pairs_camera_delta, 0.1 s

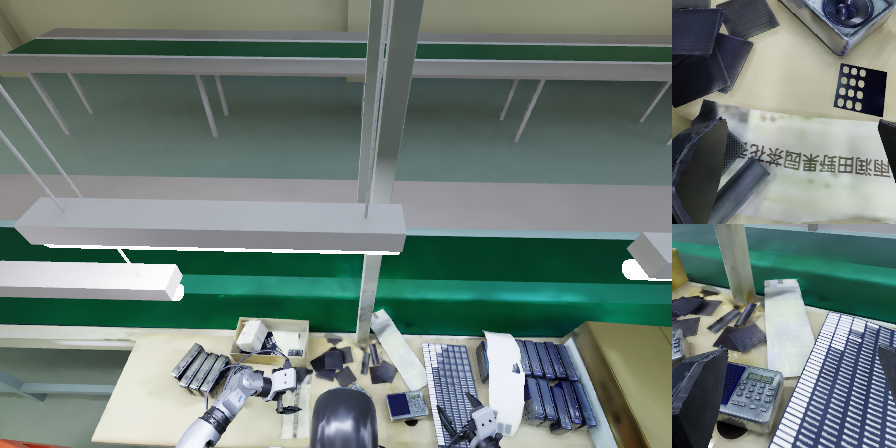R 299 453 838, -37 -46 81, 92 -25 29, 80. L -107 475 930, 73 41 55, 11 72 -69, 80. Camera 1073, 0 -69 -72

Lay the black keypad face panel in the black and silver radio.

L: position x=+21 y=+20 z=-6 rotation rx=+0.0 ry=+4.3 rz=+4.4
